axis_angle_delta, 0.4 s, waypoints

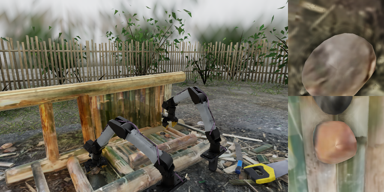R 426 -257 200, 17 -3 -99, -9 -100 1, 79. L 517 388 35, 39 -6 -92, -10 -99 2, 88. Camera -466 773 781, 75 -62 -22, -64 -77 0

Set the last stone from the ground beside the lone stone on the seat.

right gripper: 8.0
left position: 1.2 0.0 -2.9; rotation: 0.46 0.01 0.89 0.6; gripper: 8.9
